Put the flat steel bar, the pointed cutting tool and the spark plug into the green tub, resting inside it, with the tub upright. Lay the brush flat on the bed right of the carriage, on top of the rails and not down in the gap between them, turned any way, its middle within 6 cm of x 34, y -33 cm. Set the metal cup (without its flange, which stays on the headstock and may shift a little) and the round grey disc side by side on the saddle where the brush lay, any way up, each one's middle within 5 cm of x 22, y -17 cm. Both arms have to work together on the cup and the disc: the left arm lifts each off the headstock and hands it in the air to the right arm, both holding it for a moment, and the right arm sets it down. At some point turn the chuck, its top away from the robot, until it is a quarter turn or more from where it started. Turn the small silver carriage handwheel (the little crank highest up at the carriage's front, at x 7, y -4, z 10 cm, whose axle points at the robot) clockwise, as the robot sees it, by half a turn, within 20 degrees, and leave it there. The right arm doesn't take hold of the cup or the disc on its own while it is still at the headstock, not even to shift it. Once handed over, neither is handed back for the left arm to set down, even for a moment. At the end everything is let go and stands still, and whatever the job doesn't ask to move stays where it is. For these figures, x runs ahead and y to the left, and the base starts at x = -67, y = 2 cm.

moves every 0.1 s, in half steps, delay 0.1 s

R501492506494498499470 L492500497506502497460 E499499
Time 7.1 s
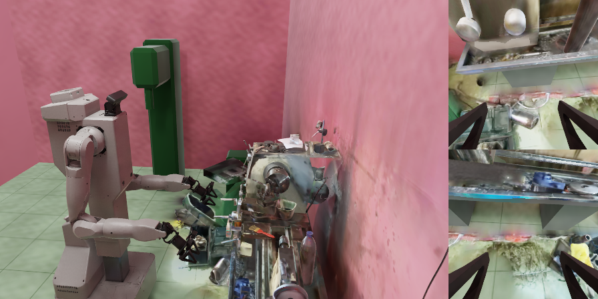C520 R466786617575563482488486402089e317753644 L488781759580560497486513402089e335753771 E500533

R506480517488494498470 L486502498512504496460
R508460531473488498484 L462510491523512493460
R510446541463484495500 L448508491533516490460
R508432547455480494500 L430512491543520488462
R509428549449480495500 L422516490548524485478
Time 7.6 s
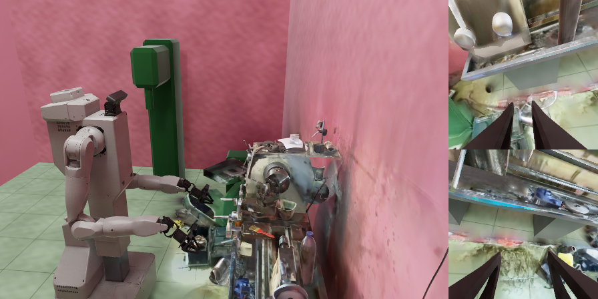C520 R467778624579557476496467406059e316752639 L480782755584554499478532408013e328752778 E500533

R509424551445478493500 L419516487550526485500
R511420551445478493500 L422516488550524485500
R514418547445478493500 L426510488550524483500
R516410546444480491500e530484441 L425508486550526483500
R516412544444480489500e535482445 L425510486550526483500
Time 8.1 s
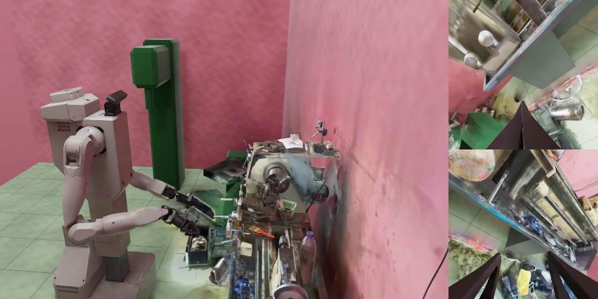C520 R468762639586540469510427433059e317749625 L461785749591542500467571438000e316746797 E500533

R513418551446478491500 L425510486550526483500
R514422563447476493500 L425510486550524483500
R518418546445480493500e553474446 L427508486550524483500
R534416544444482489500e559480472 L436508488545522486500
R540426559444480489500 L446504491539518487500
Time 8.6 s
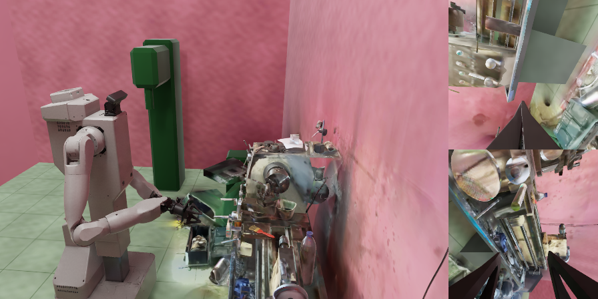C520 R470744652594520472514403478059e328743610 L441789742595530493470594483000e311738812 E500533

R548450586447476493500 L467500496527512490500e488486518
R563450576442478492500 L482496498517508492500e484494504
R571448563442480490500e582484511 L492498501508502497500
R574448569442480490500e571494531 L495498497
R552464559461486493500e546506540
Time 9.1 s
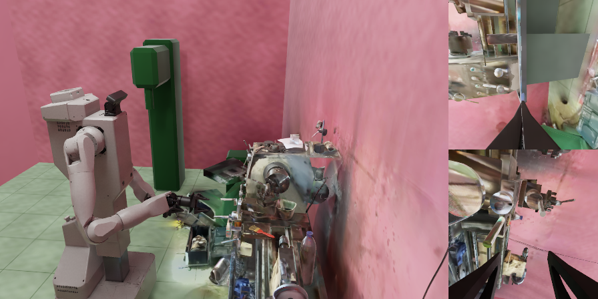C520 R481734668598504483508403524059e344738607 L434789741596525489475597503000e309734818 E500533

R527484553482490498500 L502494500e483506482
R505496525494496499500 L502496500e483506482
R503500508e497506510
Re495506507 L499500496
L504496503
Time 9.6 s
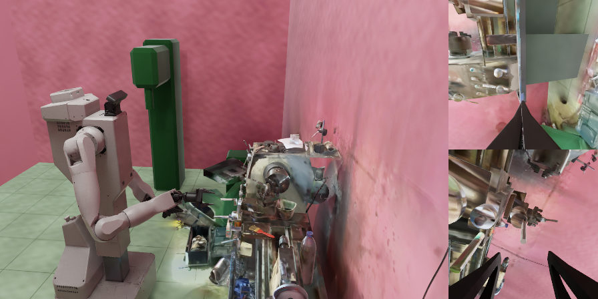C520 R487730675599500489505407537059e350739612 L433789741596525489475597504000e307735816 E500533

R497500510 L504496503
R497498508
R500494502
hold
hold
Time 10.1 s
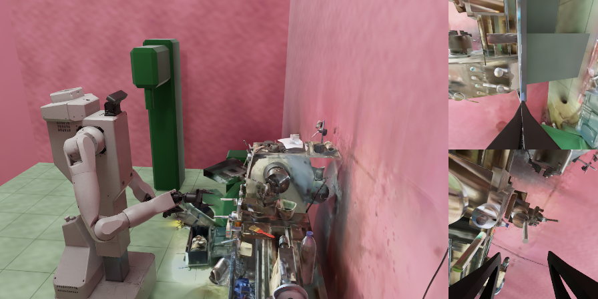C520 R487731676599501489505407537059e350740613 L434789741596525489475597503000e307735816 E500533

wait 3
R510498499500500500481
R520498497500500500481
R540498495500500500491e507514537
R557494492e515514548
R558496498
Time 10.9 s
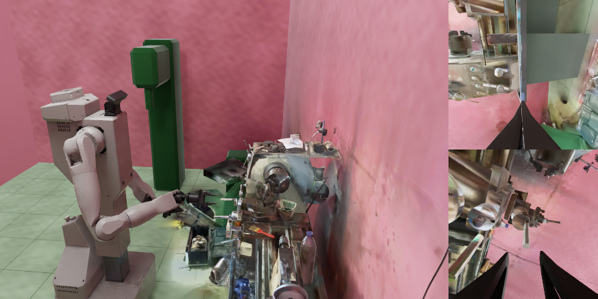C520 R492731674599500488505408538039e351740616 L434789741596525489475597503000e307735816 E500533

R554504509
R541500503
R528494498e512504527
R514496498500498500460e499506520
R504498503502498500460
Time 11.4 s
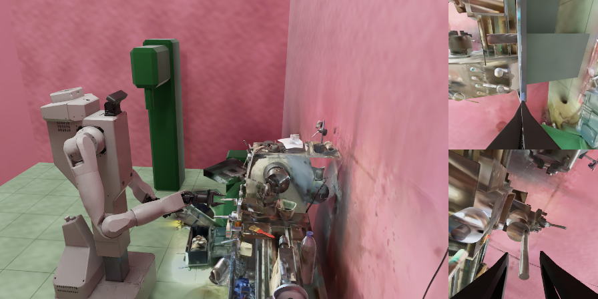C520 R503729672599500488505408538031e357741622 L434789741596525489475597503000e307735816 E500533

R496508513500498500476
R496502513500498500490
R496502513500498500490
R496502513500498500490
R496502513
R497502510
R497502510
R497502510
R495502511
R495502511
R497502510
R497502510
R495502509508498499490
R497502508516498498490
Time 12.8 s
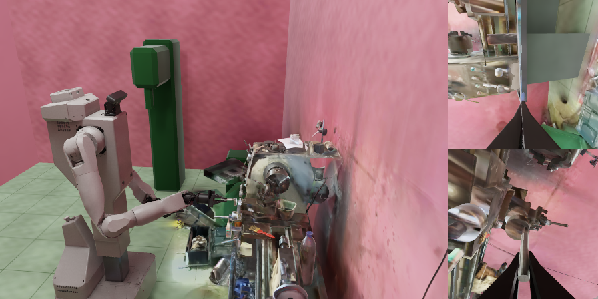C520 R504730671599500487505407537011e356742625 L434789741596525489475597503000e307735816 E500533

R495502507536498497490
R495502507550498495490
R495504505564498493490e461532582
R495502507572498492490e458532594
R493506511576498492490
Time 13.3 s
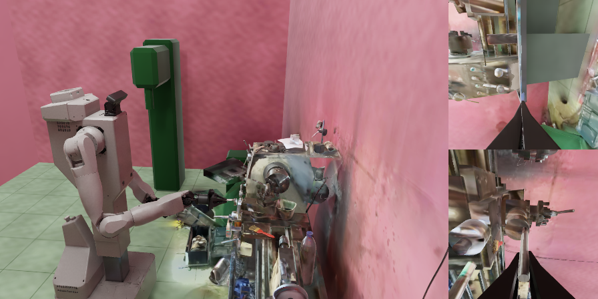C520 R504731670599500488500400499011e351746635 L434789741596525489475597503000e307735816 E500533

R493504507574500492490
R493502507574500492490
R495500507575500490490
R493498509575500490490
R493496509573500490490e486500558
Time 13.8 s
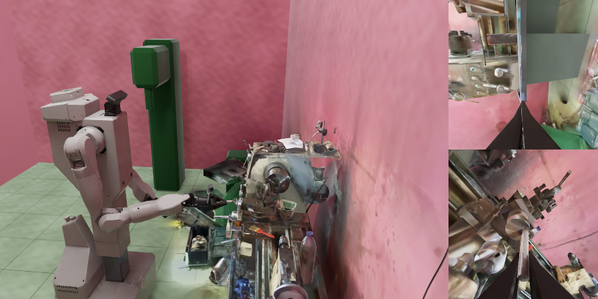C520 R504734669599502489494422437011e344750658 L434789741596525489475597503000e307735816 E500533

R495496509573502490490e490498544
R495492511571500487490
R495492507573500486490
R495488509543500490490e495500509 Le500500500
R495488507543502490490e495502493
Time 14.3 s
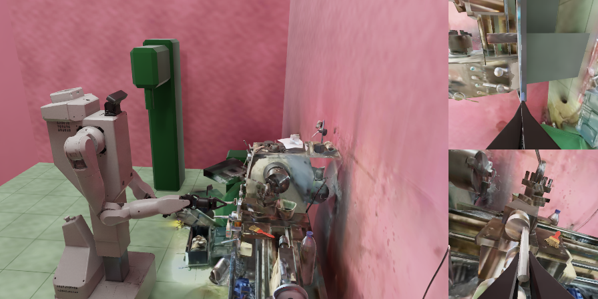C520 R504737670599503488489475404011e342749672 L434789742596525490475597503000e307735816 E500533

R500500500500500500490
R500500500500500500490
hold
R498498500508500499490
R499498496
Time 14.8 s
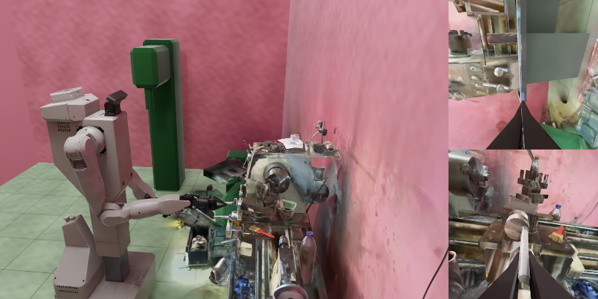C520 R504737670599503487488483402011e342749671 L434789742596525490475597503000e307735816 E500533

R499498496e498498518
R499498496e498498516
hold
hold
R499498496
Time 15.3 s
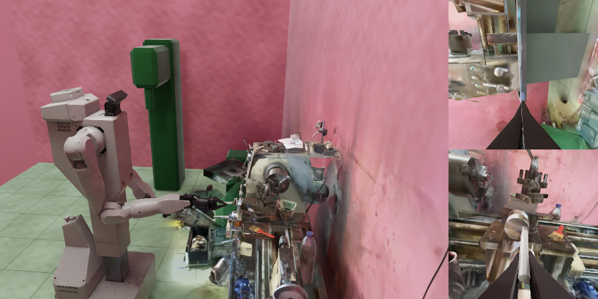C520 R504737670599503487488484402011e342749673 L434789742596525490475597503000e307735816 E500533

R499500496504500497490
R499500496508500497490
R500500498518500498490e501504474
R500500500528500496490e502504469
R501500504531498494490
R500502500535498493490
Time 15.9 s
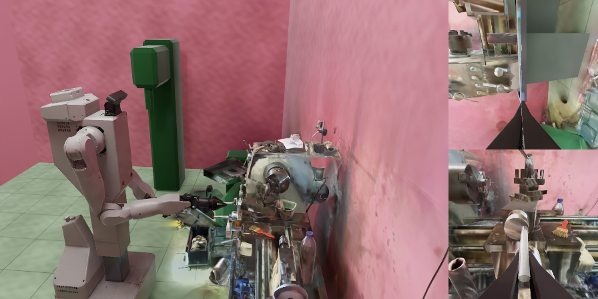C520 R504737671599504488488500401011e342749671 L434789742596525490475597503000e307735816 E500533

R499502506540500495490e498500502
R499500506542500495490e500502488
R501498504537498493490
R500500502539500493490
R499500506542500495490e498500502
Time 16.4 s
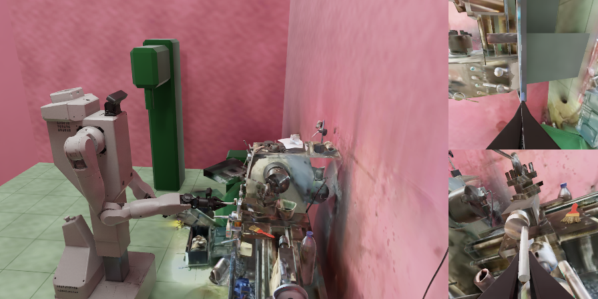C520 R504738672599504489489535407011e342749672 L434789742596525490475597503000e307735816 E500533

R499500506542500495490e500502486
R501498504535498493490
R500498502537500493490
R501498504524500497490e500502484 Le500500500
R499500504524500497490e502506467
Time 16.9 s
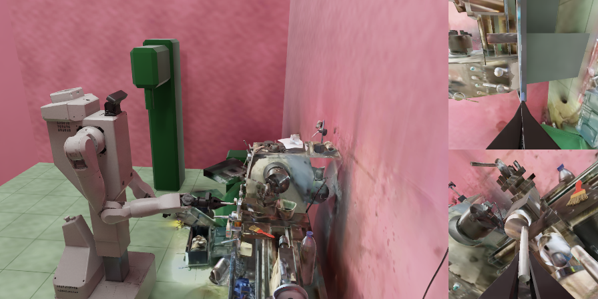C520 R504738674599503490490566425011e342749675 L434789742596525490475597503000e307735816 E500533

R500500500500500500490
R500500500500500500490
hold
R500500502506500499490
hold
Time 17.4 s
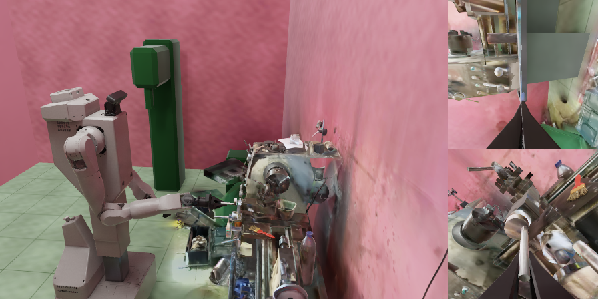C520 R504738674599503490491571430011e342749671 L434789742596525490475597503000e307735816 E500533

Re497496525
Re499496524
hold
hold
hold
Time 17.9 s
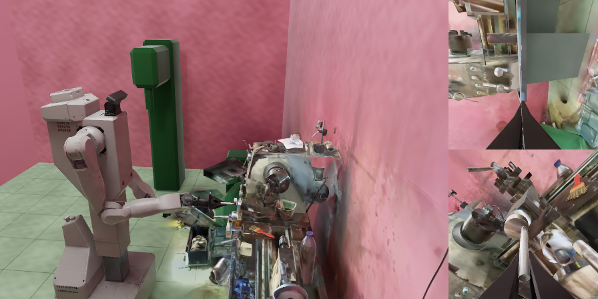C520 R504738674599504490490572431011e342749674 L434789742596525490475597503000e307735816 E500533

hold
R500498502502500500506
R500498502504500499500
R500498500510500499500e504504467
R500500498514500498500e504506455
R500500502514498496500
R502498498516498496500
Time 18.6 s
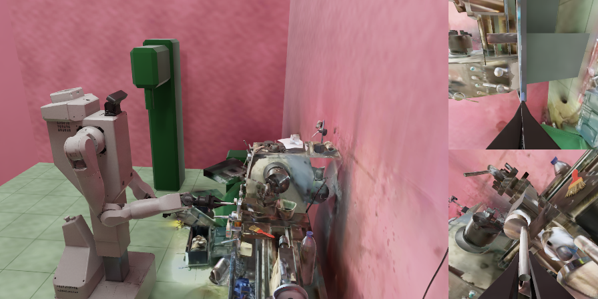C520 R504738674599504490491577437011e343749669 L434789742596525490475597503000e307735816 E500533

R500500500522500497500e504502481
R500500502522500497500e504502469
R500498502516498498500
R502498498518498498500
R502500500520500497500e502500488
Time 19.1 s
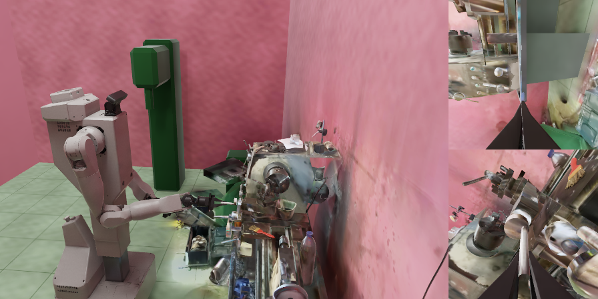C520 R504738675600503491493587451011e343750665 L434789742596525490475597503000e307735816 E500533

R501498504518500498500e505502477
R500500502508498499500
R502498498504498499500
R501500494e502500486
R501500496e502500486
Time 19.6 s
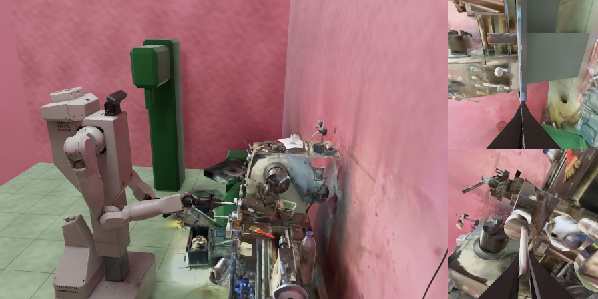C520 R504738676599503490493593463011e344750663 L434789742596525490475597503000e307735816 E500533

hold
hold
hold
hold
hold
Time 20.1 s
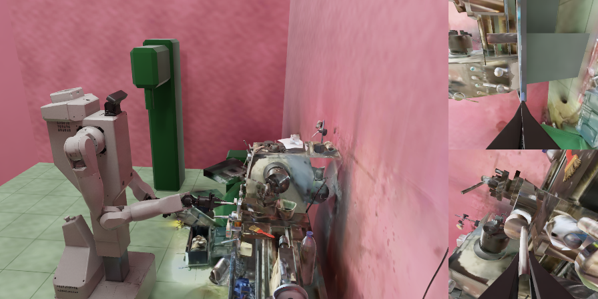C520 R504738676600503491494592462011e344750661 L434789742596525490475597503000e307735816 E500533

R500498500500500498519
R500498500500500498519
R500500498500502500512
hold
hold
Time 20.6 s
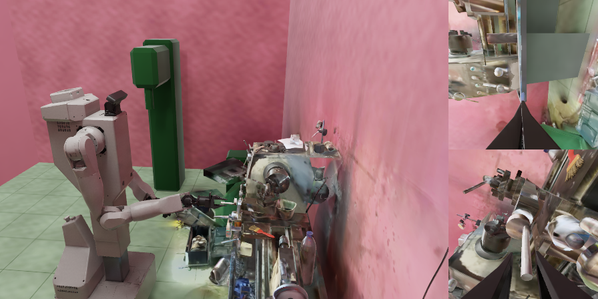C520 R504737676600502491495592462028e343750661 L434789742596525490475597503000e307735816 E500533

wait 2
R486500500
R472498502
R445504497496494501500
R425510494492488499500e432514440
R417518481482480498516e423512405
R442518473482482498516
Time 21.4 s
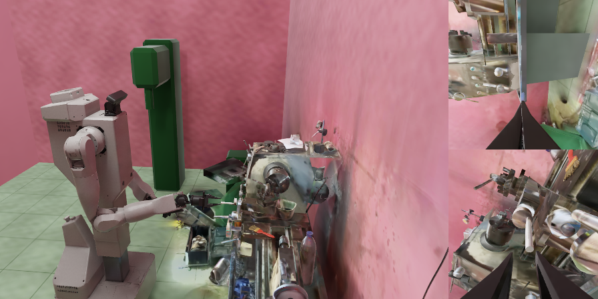C520 R493737678600501497498591459032e335752656 L434789742596525490475597503000e307735816 E500533

R447518465480480499509
R459512477484482500500
R459504477481478496500
R462512475480476499500
R459518465476472499500
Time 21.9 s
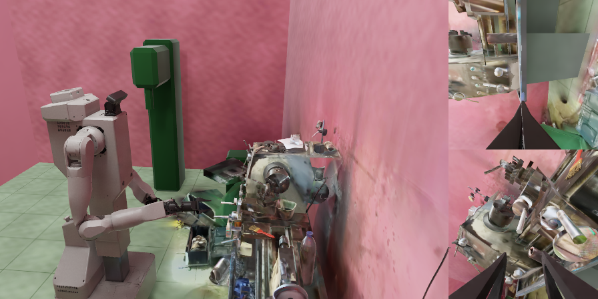C520 R482739672599500515508583445044e323752637 L434789742596525490475597503000e307735816 E500533

R461518463476474499500
R459520463473472497500
R462516469477474497500e475472421
R457516465473472497500e477466416
R461516467476474499500
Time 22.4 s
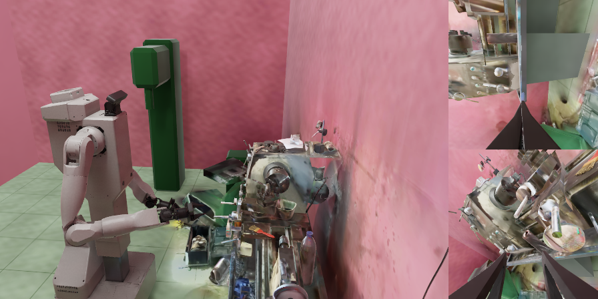C520 R473743665593503538525570433044e318746615 L434789742596525490475597503000e307735816 E500533

R457514467473470497500
R462514469476474499500
R457518465471470498500
R462516469475474497500
R455518466473470497500
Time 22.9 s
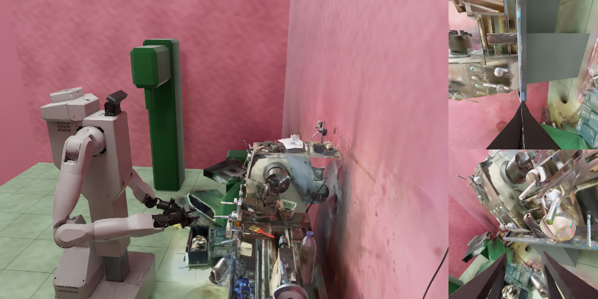C520 R463745659581510558544555429044e315736596 L434789742596525490475597503000e307735816 E500533

R463514466476474499500
R459516461472470500500
R464512468476474499500
R459512463473470497500
R452516456469466496500e504438441
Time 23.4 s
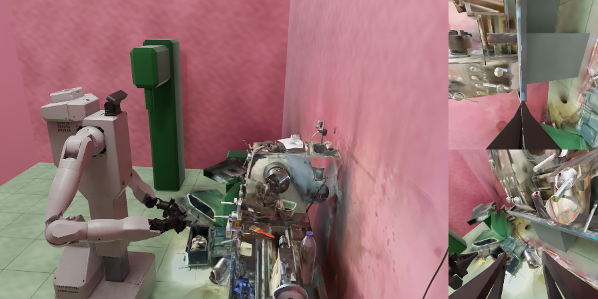C520 R452750653564523573563539433044e314723580 L434789742596525490475597503000e307735816 E500533

R461514461473472497500e504448453
R478510469482484498500
R492502485492492499500
R496500499
hold
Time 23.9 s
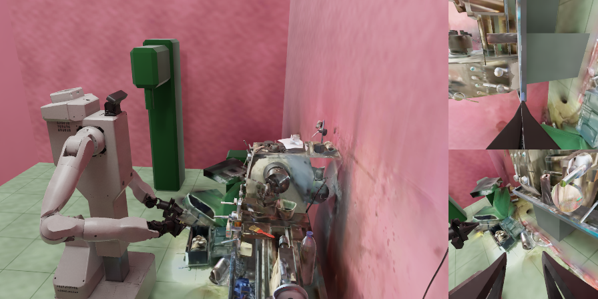C520 R445752645552535578574527439044e315713571 L434789741596525490475597503000e307735816 E500533

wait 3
R498484500e502484498 L500486500e500486498
R500470500e502470500 L500472500e500472500
R500458500e502460500 L500460500e500460500
R502454500e502456500 L500456500e500456500
R502452500e502456500 L500454500e500456500
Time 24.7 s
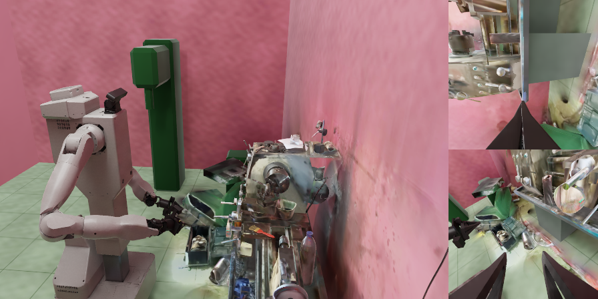C520 R444749646551535578574528439044e314710571 L434785742596525490475597503000e307731816 E500533

R502452500e502454500 L500454500e500456500
R500454500e500454500 L500454500e500454500
R502452500e500454500 L500454500e500454500
R502452500e500454500 L502454500e500456500
R502454498e500456500 L500454500e500456500
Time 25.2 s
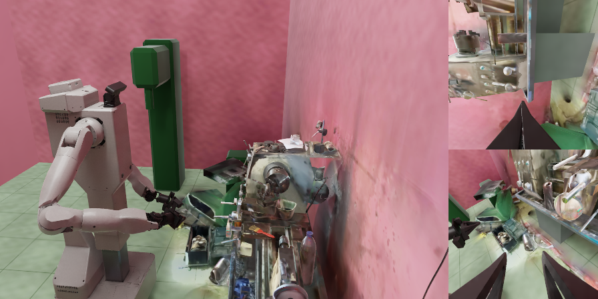C520 R444740646551535578575527439044e315701571 L434776742596525490475597503000e307722816 E500533

R502454498e500454500 L500456500e500456500
R500454500e500454500 L500454498e500456500
R500454500e500454500 L500454498e500454500
R500454498e500454500 L500456500e500456500
R500454498e500454500 L500454500e500456500
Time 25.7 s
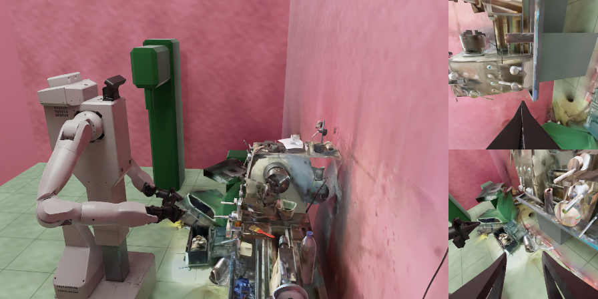C520 R444731646551535579575527439044e315692571 L434767742596525490475597503000e307714816 E500533

R500454500e500456500 L500454498e500456500
R502454500e502456500 L500454498e500454500
R502454500e502454500 L500454500e500454500
R500454500e500454500 L500454500e500454500
R502452498e500454500 L500456500e500456500
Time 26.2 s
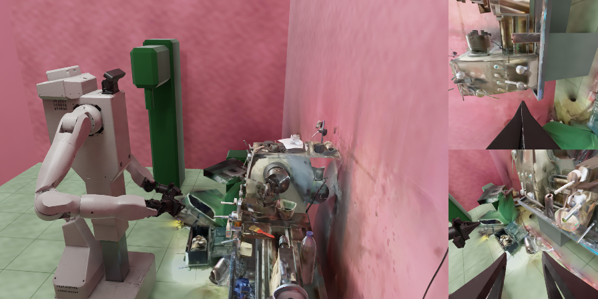C520 R444723646551535579575527439044e315683571 L434759742596525490475597503000e307705816 E500533

R502454500e500456500 L500456498e500456500
R500456500e500456500 L500454498e500456500
R500454500e500454500 L500454500e500454500
R502454498e500454500 L500456500e500454500
R502454498e500454500 L500454500e500454500
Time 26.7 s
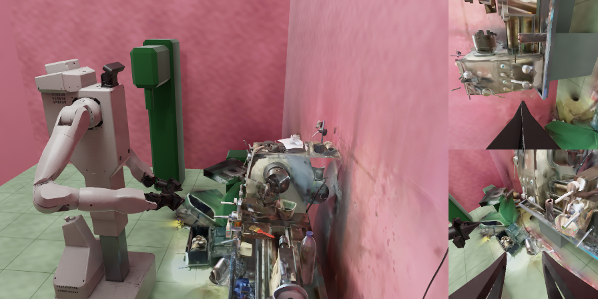C520 R444714646551535579575527439044e315675571 L434750742596525490475597503000e307696816 E500533

R500454498e500454500 L500454498e500456500
R500454500e500454500 L500454498e500456500
R500454500e500456500 L500454500e500456500
R500454500e500456500 L500456500e500456500
R500456498e500454500 L500456500e500456500
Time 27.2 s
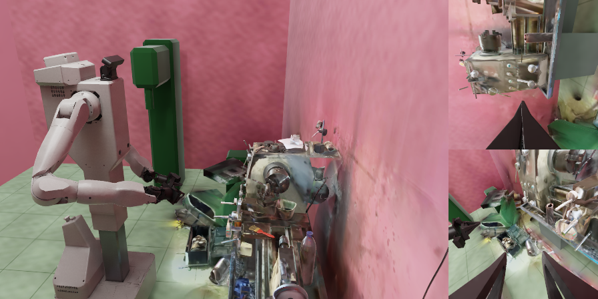C520 R444705646551535579575527439044e315666571 L434741742596525490475597503000e307687816 E500533

R502454500e500454500 L500454498e500454500
R502454500e500454500 L500454498e500454500
R500454500e500454500 L500454500e500454500
R500454498e500454500 L500454500e500456500
R502454498e500456500 L500456498e500456500
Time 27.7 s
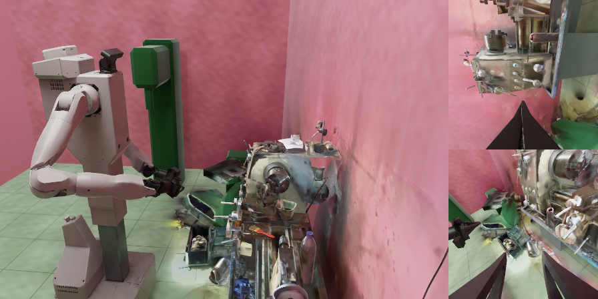C520 R444696646551535579575527439044e315657571 L434732742596525490475597503000e307679816 E500533

R500454500e500456500 L500456500e500456500
R500454500e500456500 L500454500e500456500
R500454498e500454500 L500454498e500456500
R502454500e502454500 L500454498e500454500
R502454500e502454500 L500454500e500454500
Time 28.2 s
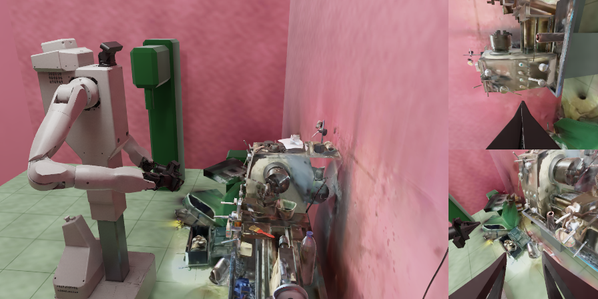C520 R445688646551535579575527439044e315649571 L434724742596525490475597503000e307670816 E500533

R502454498e500454500 L500456500e500454500
R502460498e500462500 L500464500e500464500
R500474500e500478500 L500476498e500478500
R500490500e500490502 L500490498e500488500
Re500494502 Le502492500
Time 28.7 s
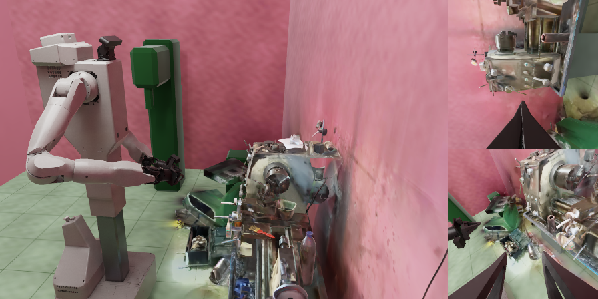C520 R444681647551535579575527440044e315642571 L434717741596525489475597503000e307664815 E500533

Re500494502 Le502492500
Re500494502 Le502492500
R502496498
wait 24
B505499501
B510498501
B515497500
B518497500
B519496500
B519496500
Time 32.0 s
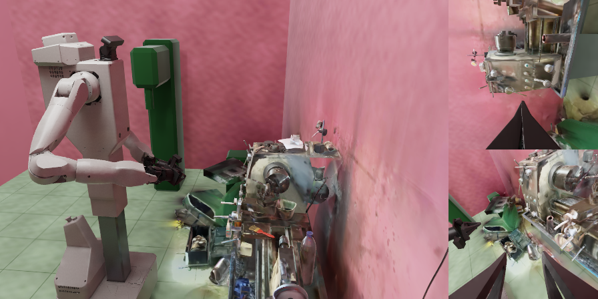C520 R448680646551534579575527440044e318642570 L437717740596525489475597503000e310664815 E500533

B519496500
B519495500
B519495500
B519495500
B519496500
